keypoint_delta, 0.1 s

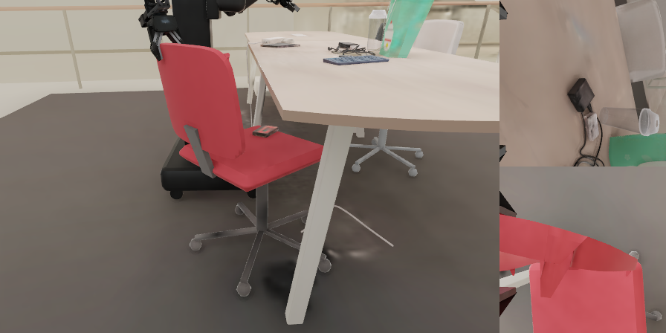R -259 128 1157, 22 95 -22, 79 -4 61, 67. L 302 -3 2335, 76 58 -29, -37 1 -93, 107. Camera 202, 0 41 91, 100 1 0

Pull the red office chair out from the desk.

R495499503531499525467502474
